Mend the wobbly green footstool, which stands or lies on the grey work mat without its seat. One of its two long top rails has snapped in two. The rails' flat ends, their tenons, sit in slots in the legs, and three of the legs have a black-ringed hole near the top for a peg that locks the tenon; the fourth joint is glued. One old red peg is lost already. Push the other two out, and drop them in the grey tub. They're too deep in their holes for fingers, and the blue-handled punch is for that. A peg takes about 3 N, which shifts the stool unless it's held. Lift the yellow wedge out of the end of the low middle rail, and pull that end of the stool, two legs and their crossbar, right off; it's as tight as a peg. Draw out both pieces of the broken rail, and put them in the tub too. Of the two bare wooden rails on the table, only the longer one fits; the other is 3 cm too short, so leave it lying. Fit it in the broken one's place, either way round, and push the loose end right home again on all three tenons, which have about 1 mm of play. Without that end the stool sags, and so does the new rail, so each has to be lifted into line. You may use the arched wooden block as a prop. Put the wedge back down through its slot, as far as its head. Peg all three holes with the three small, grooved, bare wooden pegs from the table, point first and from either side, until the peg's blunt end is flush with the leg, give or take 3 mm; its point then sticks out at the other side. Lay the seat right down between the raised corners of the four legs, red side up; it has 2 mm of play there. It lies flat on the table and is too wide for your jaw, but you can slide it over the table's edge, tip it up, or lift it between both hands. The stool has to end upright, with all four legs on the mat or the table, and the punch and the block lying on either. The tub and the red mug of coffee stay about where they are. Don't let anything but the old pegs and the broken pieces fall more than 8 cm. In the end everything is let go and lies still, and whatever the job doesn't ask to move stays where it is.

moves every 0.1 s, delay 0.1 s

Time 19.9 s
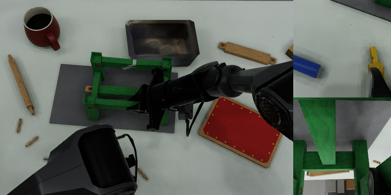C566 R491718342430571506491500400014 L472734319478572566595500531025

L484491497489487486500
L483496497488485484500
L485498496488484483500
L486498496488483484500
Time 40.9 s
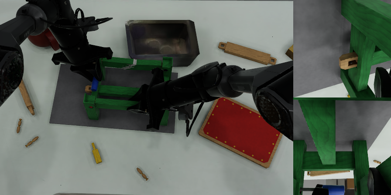C566 R491718342430571507491500400014 L470719360532592477593465491013

R492499479498491503490 L500499521505498500490
R492500479498492503490 L500499521506498500490
R492500480498492503490 L500499521507498500490
R492499481498492503490 L500500521509497500490
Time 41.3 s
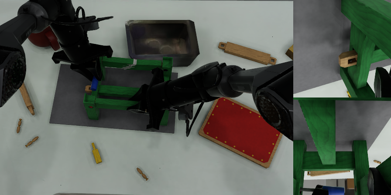C566 R491718342430571507491500400014 L470718360532591473593465492013

R492499481499491503490 L500500521509497500490
R494499486499493502490 L500500518509497500490
R496499490499495502490 L501500517509497500490
R497498493499497502490 L501500516509497500490
R498499494499497501490 L501500515509498500490
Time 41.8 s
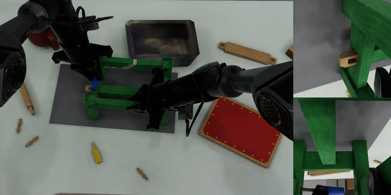C566 R491718342430571507491500400014 L470718360532591474593465492013

R499499496500498501490 L501500514508498500490
R500499499500499501490 L501500512508498500490
R501500501500500500490 L501500511507498500490
R502499504501501500490 L501499510507498500490
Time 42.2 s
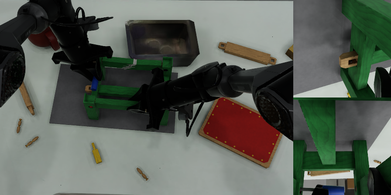C566 R491718342430571507491500400014 L470719360532592475593465492013

R502500503 L501499510506498500490
R502500503 L501499510506499499490
R502500503 L501499510505499499490
R502500503 L501499510505499499490
